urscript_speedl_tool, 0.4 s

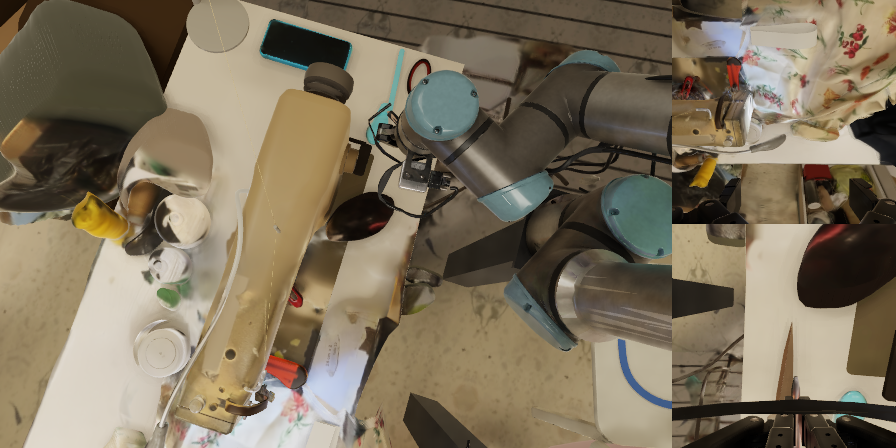R 132 783 279, 4 98 20, -98 0 21, 7. L -97 402 -275, -46 87 16, -30 2 -95, 88. Camera 841, 0 98 18, 100 0 0

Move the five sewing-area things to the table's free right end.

speedl(in_tool([0.002, 0.001, -0.001, 0.00, 0.01, -0.01]), a=5) # right
rq_move(254) # right
speedl(in_tool([0.000, 0.000, 0.000, 0.00, 0.00, 0.00]), a=5) # left
rq_move(0) # left
